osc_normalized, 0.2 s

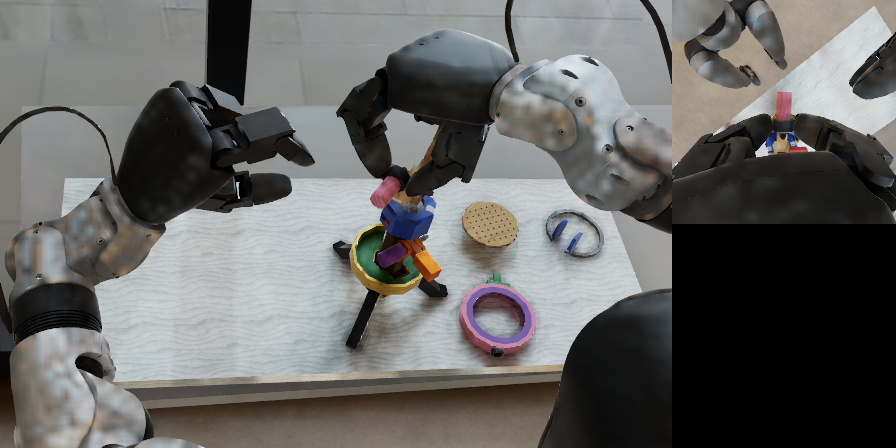R 300 47 285, -24 17 -96, 59 81 -1, 18, tips -19 86 122, -17 111 114, -53 60 56. L 315 128 274, 32 -89 -32, -3 -35 94, 27, tips 2 64 128, 2 98 131, 42 40 58. Camera -135 202 780, 61 -16 -78, -8 -99 14

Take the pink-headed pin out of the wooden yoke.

[0.000, 0.000, 0.000, 0.000, 0.000, 0.000, 1.00, 0.000, 0.000, 0.000, 0.000, 0.000, 0.000, 0.000, 0.000, 0.000, -0.105, -0.045, 0.028, -0.167, -0.014, -0.127, 0.31, 0.000, 0.000, 0.000, 0.000, 0.000, 0.000, 0.000, 0.000, 0.000]
